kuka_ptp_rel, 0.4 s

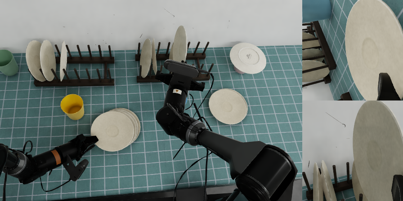R joints 39 94 -52 81 -56 -53, 417 -194 255, 91 -31 -26, -32 -95 0, 3. L joints -13 106 -13 45 -60 89, 242 104 53, 45 -73 -52, -30 43 -85, 28. Camera -1 -6 910, 42 -11 -90, -7 -99 9

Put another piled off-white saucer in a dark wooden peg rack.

R: PTP_REL {A1 1.23, A2 1.92, A3 -3.37, A4 2.31, A5 -1.50, A6 -4.76}
R: GRIP(0.0)
L: PTP_REL {A1 -1.24, A2 -0.19, A3 -0.76, A4 -0.87, A5 0.73, A6 -0.70}
L: GRIP(27.7)
